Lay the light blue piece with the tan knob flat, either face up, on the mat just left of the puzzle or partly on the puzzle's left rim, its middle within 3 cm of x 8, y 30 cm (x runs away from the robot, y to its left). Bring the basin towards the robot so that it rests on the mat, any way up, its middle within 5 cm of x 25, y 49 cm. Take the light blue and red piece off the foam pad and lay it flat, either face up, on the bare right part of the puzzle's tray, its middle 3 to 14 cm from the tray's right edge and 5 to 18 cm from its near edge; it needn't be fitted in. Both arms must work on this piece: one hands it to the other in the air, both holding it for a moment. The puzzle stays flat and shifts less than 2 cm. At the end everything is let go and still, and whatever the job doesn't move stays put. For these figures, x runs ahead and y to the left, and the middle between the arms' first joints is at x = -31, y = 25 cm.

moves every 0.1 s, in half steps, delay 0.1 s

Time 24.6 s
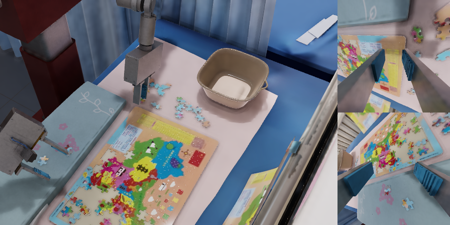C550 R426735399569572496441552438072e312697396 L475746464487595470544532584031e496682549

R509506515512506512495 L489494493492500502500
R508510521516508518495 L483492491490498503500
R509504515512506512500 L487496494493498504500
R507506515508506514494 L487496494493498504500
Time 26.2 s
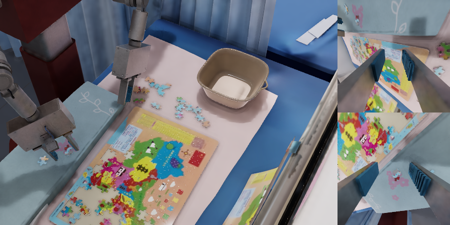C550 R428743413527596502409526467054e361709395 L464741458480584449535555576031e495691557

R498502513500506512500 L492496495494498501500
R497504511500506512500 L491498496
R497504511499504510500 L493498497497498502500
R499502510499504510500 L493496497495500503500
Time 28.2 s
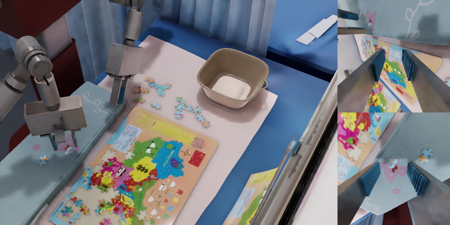C550 R426745420500600499403500477048e380708403 L458739455477576439531565570031e492696561

hold
hold
R500508500500500500495
R500518500500500500495
R500520500500500500493
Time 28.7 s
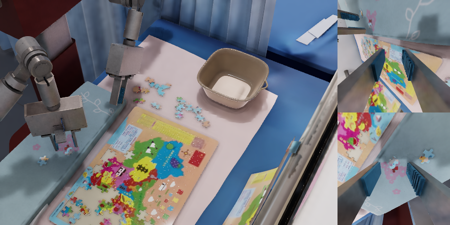C550 R426746420500600499403500477045e379708403 L459739455477576439531565570031e492696561

R500520500500500500494
R502522499500498500492
R502522499501498502494
R500518500
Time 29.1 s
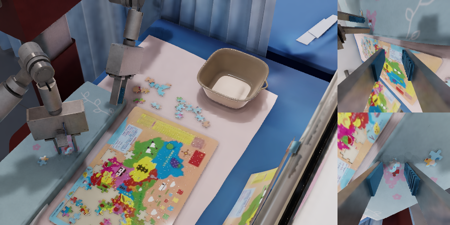C550 R426750420500600499403500476036e377709402 L458739455477576439531565570031e492696561

R500514500
R500510500
R499508498
R500508500
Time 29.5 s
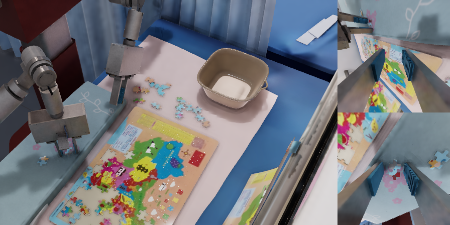C550 R427753420500600500403500476036e376709402 L458739455477576439531565570031e492696561

R500506500
R500504500
R500506500
R500504500500500500478
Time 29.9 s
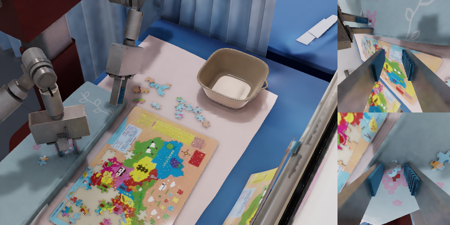C550 R426754420500600500403500476036e375709402 L459739455477576439531565570031e492696561

R500500500500500500478
R498500501500500500490
R498500501500500500495
R500500500500500500495
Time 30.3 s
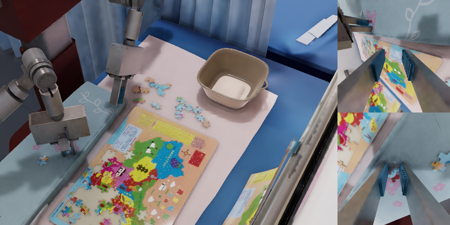C550 R427754420500600499403500476019e375709402 L459739455477576439531565570031e492696561

R500500500500500500495
R500490500500500500505
R500482500
R500478500
R500478500
R500478500
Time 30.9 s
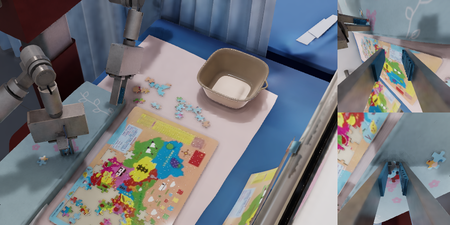C550 R426752420499600499403499476019e376709402 L459739455477576439531565570031e492696561

R500478500
R500486500
R503496501
hold
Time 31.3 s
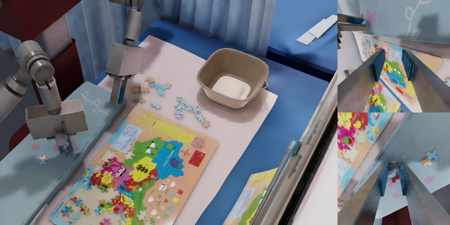C550 R426748420499600499403499476019e378708402 L459739455477576439531565570031e492696561

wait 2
R502494503504508500500 L489494497495498503500
R503490510511514498500 L479490492489498504500
R504488511513514499500 L473490490487498506500
R503492505509508499500 L482494494493498504500
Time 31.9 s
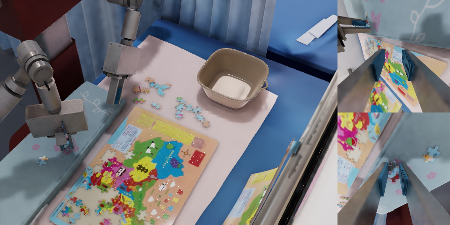C550 R427747421500600504402501483019e378708403 L455738453476572435529569566031e491698563

R503494505507510500500 L482494494493498504500
R503492510510514501500 L479490492489498504500
R504488511512514500500 L474490492487498506500
R504492507509508499500 L484494496493498504500
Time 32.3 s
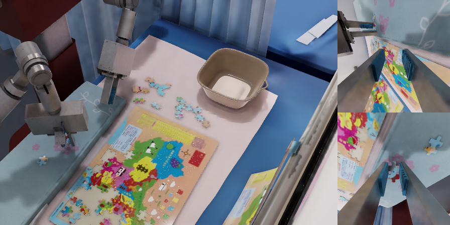C550 R427745423501599511400502491019e379709403 L451736452475566430525575562031e488702565

R505494509509508499500 L484494496493498504500
R504492511511514498500 L477492493489498504500
R504490511512516500500e496498493 L473492490487498506500
R504494507509510499500e497496490 L482494494493498504500
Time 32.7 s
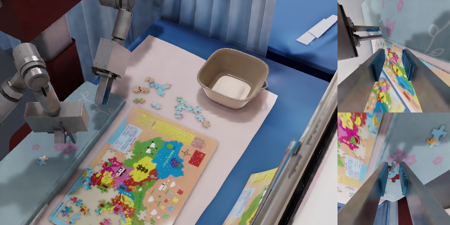C550 R428743425503598518400503500019e379709404 L447734450474560425521580556031e484706567

R504496507509508499500 L484494496493498504495
R506494510510510501500 L479492492490498503495
R506494510510512501500 L477492493489498504500
R505494509509512499500 L480492494490498503500
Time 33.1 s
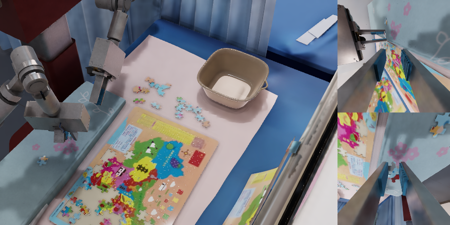C550 R430742426504597525400502508019e378709403 L444733449474555420518584552027e480709569

R505494509508510498500 L484496493493498504500
R503496510506508499500 L486498492493498504500
R502496508507508500500 L486498492493498504500
R504496507507508500500 L486498492495498503500
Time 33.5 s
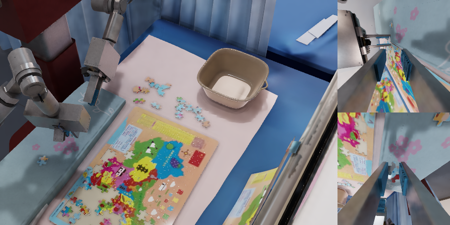C550 R430741428507595529401503516019e378710404 L440731447473549417515587547027e475712571

R503498505504506500500 L489498493494500501500
R501498506504506500500 L491498494494500501500
R500498504504504500500 L492498495
R502498503504504500500 L494500494
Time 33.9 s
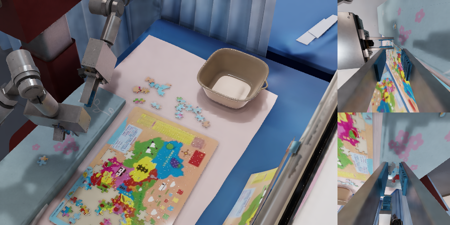C550 R431740429509594533402502520019e377710405 L438731446473545415513589543027e473713572

R502498503504504500500 L496502493498500501500
R502498503503504501500 L497502495
R502498503503504501500 L497502495
R502498503504504500500 L498502492498498501500
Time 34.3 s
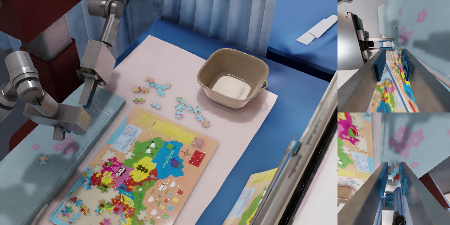C550 R431740430510593535403501523019e377711406 L437731445473544415512590543027e471714571

R502498503 L498504492
R502498503503504501500 L497504495
R502498503503504501500 L497502495498500501500
R500498504504504500500 L496502493
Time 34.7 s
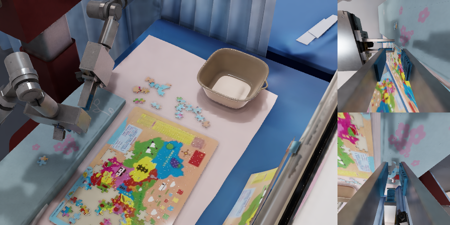C550 R432739431511592537403501526019e377711406 L437732443473544414512590542027e470714571

R500498504 L496502493
R502500503503504501500 L499502494497500499500
R502498503503506501500 L499502494
L498502497
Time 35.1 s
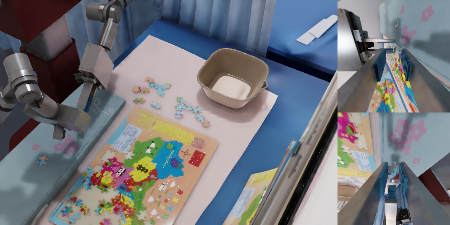C550 R432739431512591539404500529019e377711406 L436732442474542413511591541026e469714570

hold
hold
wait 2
L495502496500500500494
L492504491500500500494
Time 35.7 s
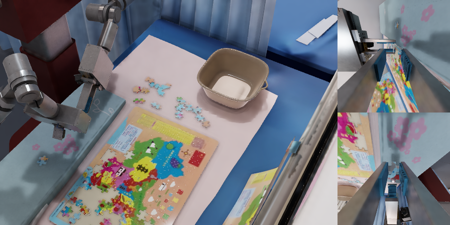C550 R432739432512591539404500530019e377712407 L436733442474542413511591541025e469714570

L491506489
L492504491
L492504491
L494502494
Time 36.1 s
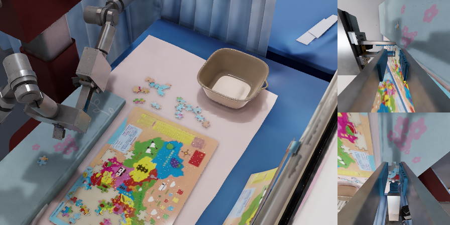C550 R432739432512591539404500530019e377712407 L434734440474542413511591541021e467714568

L497502495500500500495
L499504494500500500495
L499504494
L498504492
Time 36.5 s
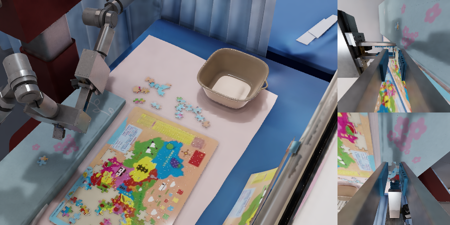C550 R432739432512591539404500530019e377712407 L433734438474542413511591541017e466714567

L498504492
L497502495e509494492
L497502495e510494494
L500502496
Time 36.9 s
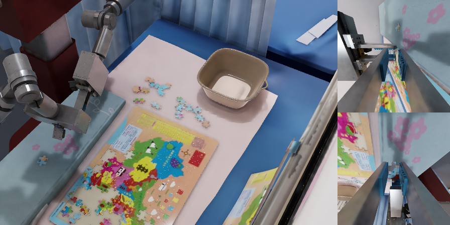C550 R432739432512591539404500530019e377712407 L432735437473542413511591540017e466714566

L500502496
L499504494
L498504492
L498502492
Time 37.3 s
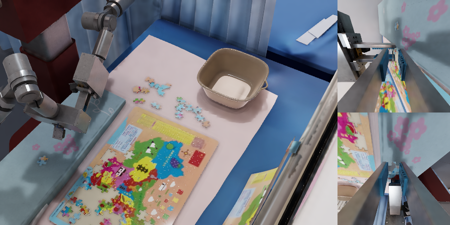C550 R432739432512591539404500530019e377712407 L433736436474542413512591541017e467713565

L499502494
hold
L499500498500500500483
L499500498500500500483
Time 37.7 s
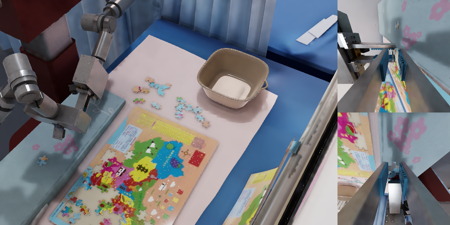C550 R432739432512591539404500530019e377712407 L432736435474542413512591540009e466713564

hold
hold
hold
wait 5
R500500500502500499516
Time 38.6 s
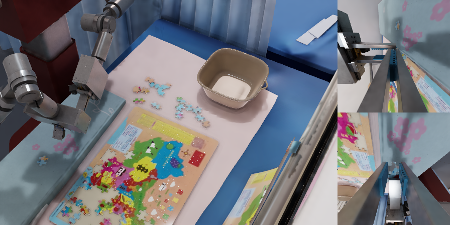C550 R432739431512591539405500530019e377712407 L432736435474542413511591541000e466713564

R500500500502500499516
R500502500500500500507
hold
hold
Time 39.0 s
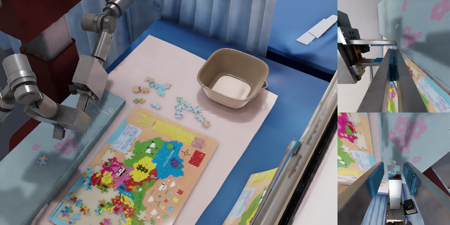C550 R432739432512591540405500530034e376712407 L432736435474542413512591540001e466713564

hold
R500498500
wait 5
R500500500500500500479
R500500500500500500479
R500500500500500500491
R500500500500500500495
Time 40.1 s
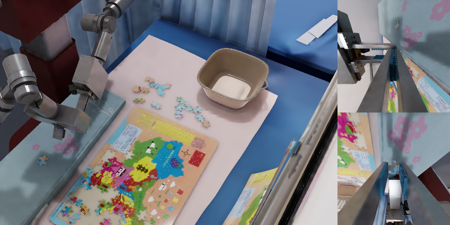C550 R432739432512591540405500530019e376712407 L432736435474542413512591540001e466713564

R500500500500500500495
R500500500500500500495
R500500500500500500505
hold
L501500502500500500520
L500500500500500500520
L500500500500500500509
hold
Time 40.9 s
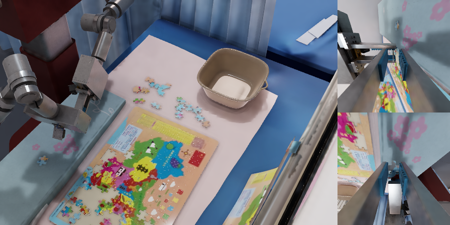C550 R432739432512591540405500530019e376712407 L432736435474542413512591540020e466713564

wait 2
L501498506
L502494511
L504494511
L504496511
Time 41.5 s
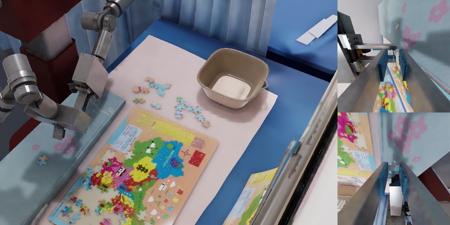C550 R432739432512591540405500530019e376712407 L432735436473542413512591540020e467713565

L503496510
L501498506
L501498506
L502498508
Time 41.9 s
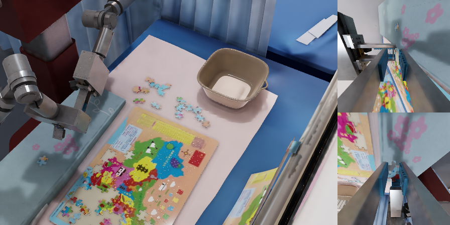C550 R432739432512591540405500530019e376712407 L433735438473542413512591540020e468714566

L504498507
L503496505e514496503
L501496506e514496503
L502498508
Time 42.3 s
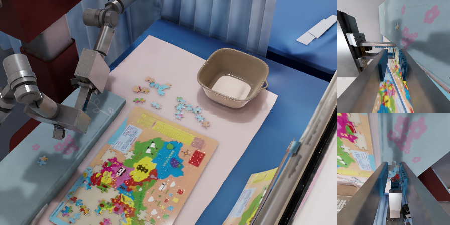C550 R432739432512591540405500530019e376712407 L433734439473542413511591541020e469714567

L501498506
L503498505
L503496505
L502498508
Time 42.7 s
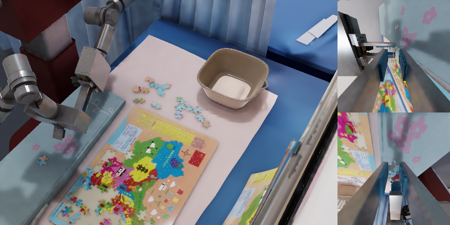C550 R432739432512591540405500530019e376712407 L434733440473542413512591540020e470713568

L502498508
L501498506
hold
hold
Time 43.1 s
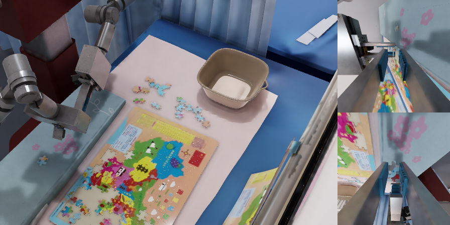C550 R432739432512591540405500530019e377712407 L434733442473542413512591540020e470714569

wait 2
R506504491497496499500e504496495
R521518469488490500500e512486481
R537536438479484501500e521474466
R549548403469480503500e526462454
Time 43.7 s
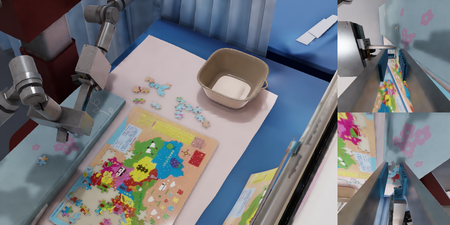C550 R435742428510593536403501524019e378710404 L434733442473542413512591540020e470714569

R549552372463478504500e530454449
R542548353461478505500e526450449
R528538350463482508500e522452456
R515524367469486507500e517460466
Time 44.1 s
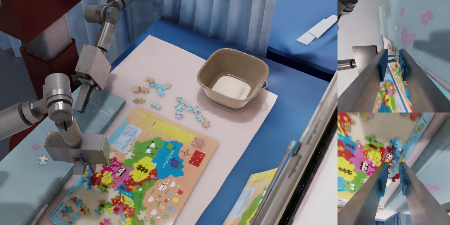C550 R444752401503599512400502507019e383701395 L434733442473542413512591540020e470714569

R508510413481492504500e508476479
R503502466492498502500e504490491
R500498493
hold
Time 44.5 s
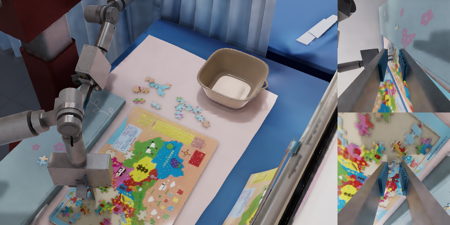C550 R445755386499600500400499502019e385696391 L434733442473542413512591540020e470714569

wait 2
R503512498
R507524496
R505516497
R502512499
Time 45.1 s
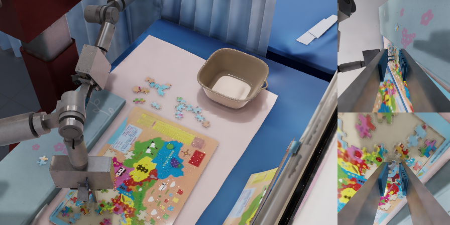C550 R446757385500600499400500502019e386696391 L434733442473542413512591540020e470714569

R500516500
R500514500
R500510500
R500506500500500500514
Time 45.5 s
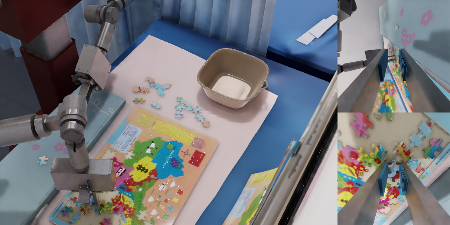C550 R447759385500600499400500502019e385697391 L434733442473542413512591540020e470714569

R500502500500500500512
hold
hold
hold
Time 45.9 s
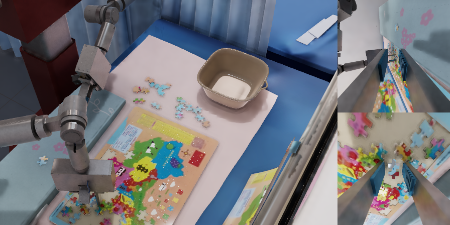C550 R447760385500600499400500502031e385697391 L434733442473542413512591540020e470714569

hold
R500488500
R500476500
R500478500
R500476500
R499474498
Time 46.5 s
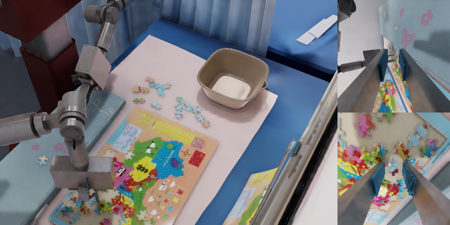C550 R447756385499600499400499502031e386696391 L434733442473542413512591540020e470714569

R500478500
R500478500
R500474500
R500476500
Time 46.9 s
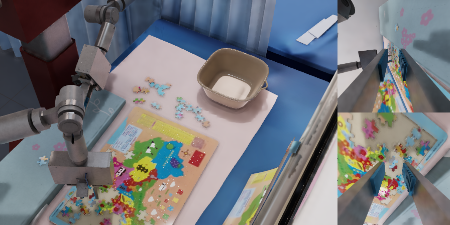C550 R447751385499600499400499502031e387695390 L434733442473542413512591540020e470714569

R500488500
Re502506508
Re502506508
hold
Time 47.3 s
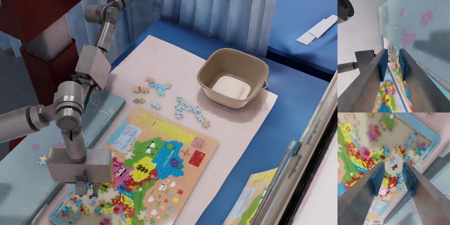C550 R447748385500600499400500502031e388694390 L434733442473542413512591540020e470714569

hold
hold
hold
hold
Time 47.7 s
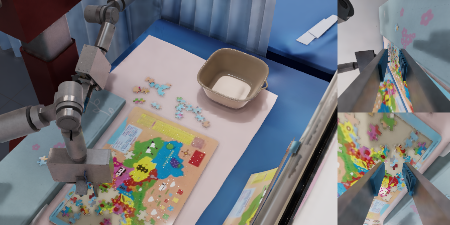C550 R447748385500600499400500502031e388694390 L434733442473542413512591540020e470714569

hold
hold
hold
hold
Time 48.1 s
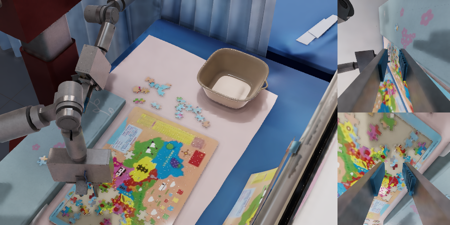C550 R447748385500600499400500502031e388694390 L434733442473542413512591540020e470714569

hold
hold
hold
hold
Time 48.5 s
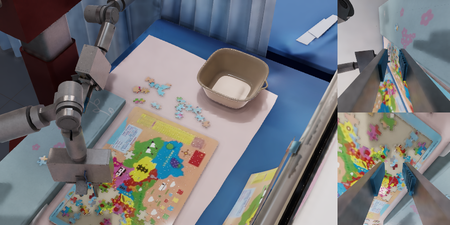C550 R447748385500600499400500502031e388694390 L434733442473542413512591540020e470714569

done
